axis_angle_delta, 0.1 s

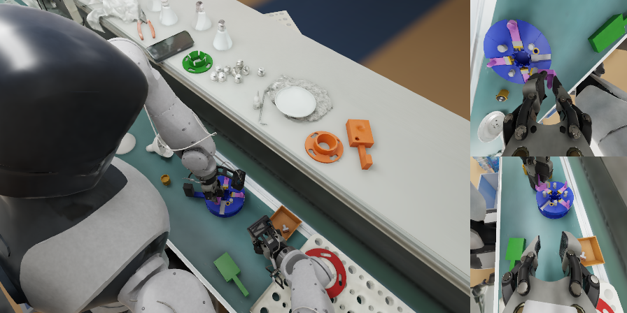R 303 -211 165, 16 82 -55, 98 -17 2, 38. L 300 -21 140, -4 -25 -97, -81 -56 18, 10. Camera 64 -334 1065, 38 35 -85, 68 -74 0

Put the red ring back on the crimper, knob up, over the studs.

right position: 0.5 -0.9 -0.3; rotation: -0.53 0.70 -0.48 2.0
left position: 0.5 -1.5 -2.2; rotation: 1.00 -0.01 0.08 11.2; gripper: 0.0
